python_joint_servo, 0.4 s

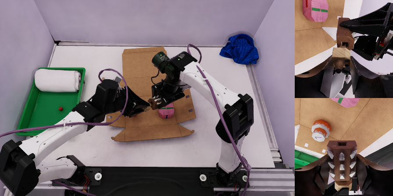R joints 39 108 106 -80 -3 96, 275 -31 172, 7 12 -99, -84 -53 -13, 46. L joints -38 67 46 -11 15 -75, 238 27 198, 51 -70 -50, 19 -47 86, 29. Camera -178 9 943, 52 1 -85, 1 -100 0
right.servo_j([0.686, 1.890, 1.844, -1.392, -0.054, 1.681])
right.gripper.move(0.046)
left.servo_j([-0.671, 1.167, 0.810, -0.187, 0.263, -1.305])
left.gripper.move(0.029)

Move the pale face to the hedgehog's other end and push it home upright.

right.servo_j([0.686, 1.890, 1.844, -1.392, -0.056, 1.681])
right.gripper.move(0.002)
left.servo_j([-0.673, 1.170, 0.819, -0.179, 0.259, -1.305])
left.gripper.move(0.000)
